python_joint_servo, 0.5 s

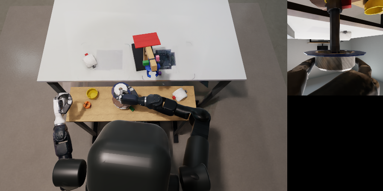R joints -53 -22 70 2 -117 -3 -17, 430 101 110, 80 54 -27, -56 83 1, 71, tips 0 73 171, 6 156 175, -6 102 117, -26 105 118, -44 107 116. L joints 8 20 21 -12 -16 -1 -3, 384 370 144, 78 -59 22, 57 81 15, 0, tips -6 92 178, -5 120 179, 9 98 122, 27 101 123, 45 104 119. Camera 12 -37 1085, 37 1 -93, 4 -100 0
right.servo_j([-0.923, -0.390, 1.226, 0.041, -2.042, -0.051, -0.297])
right.gripper.move(0.071)
right.move_thumb(0.000, 0.073, 0.171)
right.move_index(0.006, 0.156, 0.175)
right.move_middle(-0.006, 0.102, 0.117)
right.move_ring(-0.026, 0.105, 0.118)
right.move_little(-0.044, 0.107, 0.116)
left.servo_j([0.138, 0.346, 0.371, -0.201, -0.282, -0.020, -0.046])
left.gripper.move(0.000)
left.move_thumb(-0.006, 0.092, 0.178)
left.move_index(-0.005, 0.120, 0.179)
left.move_middle(0.009, 0.098, 0.122)
left.move_ring(0.027, 0.101, 0.123)
left.move_little(0.045, 0.104, 0.119)

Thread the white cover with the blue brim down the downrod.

right.servo_j([-0.917, -0.377, 1.235, 0.082, -2.056, -0.028, -0.340])
right.gripper.move(0.026)
left.move_index(-0.005, 0.119, 0.179)
